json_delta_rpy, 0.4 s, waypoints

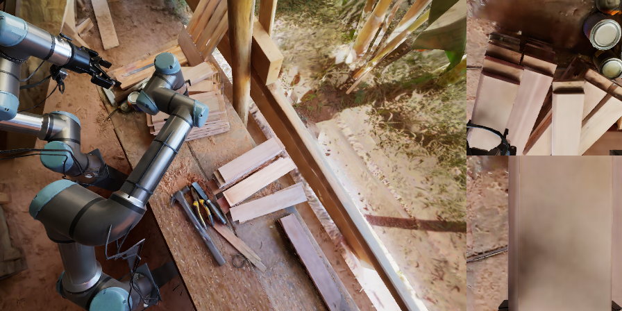R 544 235 191, 0 0 -100, 32 95 0, 73. L 375 367 402, 46 1 -89, 0 100 0, 88. Camera 481 -303 1100, 15 27 -95, 87 -50 0

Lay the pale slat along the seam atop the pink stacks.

{"right": {"position": {"x": 7.1, "y": 25.6, "z": -1.8}, "rotation": {"roll": -0.1, "pitch": -0.1, "yaw": 0.0}, "grip": 0.38}}
